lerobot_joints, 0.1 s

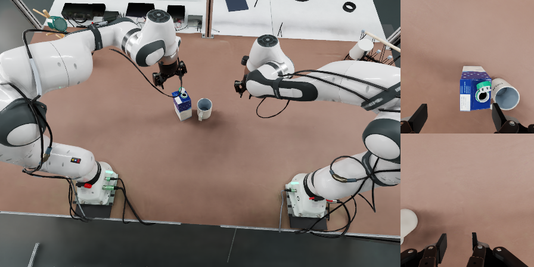R joints 26 0 13 -129 1 129 48, 399 -195 211, 0 0 -100, -15 -99 0, 40. L joints -8 -2 -36 -119 -2 116 -75, 389 159 292, 0 0 -100, 53 -85 0, 88. Camera -175 4 1117, 37 1 -93, 6 -100 1
{"right_j1.pos": 26.5, "right_j2.pos": 0.2, "right_j3.pos": 12.8, "right_j4.pos": -129.4, "right_j5.pos": 1.0, "right_j6.pos": 129.3, "right_j7.pos": 48.2, "right_grip.pos": 45, "left_j1.pos": -8.0, "left_j2.pos": -2.2, "left_j3.pos": -36.0, "left_j4.pos": -118.9, "left_j5.pos": -1.7, "left_j6.pos": 116.4, "left_j7.pos": -74.5, "left_grip.pos": 100}

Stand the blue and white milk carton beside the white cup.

{"right_j1.pos": 26.5, "right_j2.pos": 0.2, "right_j3.pos": 12.8, "right_j4.pos": -129.4, "right_j5.pos": 1.0, "right_j6.pos": 129.3, "right_j7.pos": 48.2, "right_grip.pos": 45, "left_j1.pos": -8.0, "left_j2.pos": -1.9, "left_j3.pos": -36.1, "left_j4.pos": -118.7, "left_j5.pos": -1.6, "left_j6.pos": 116.3, "left_j7.pos": -74.7, "left_grip.pos": 100}
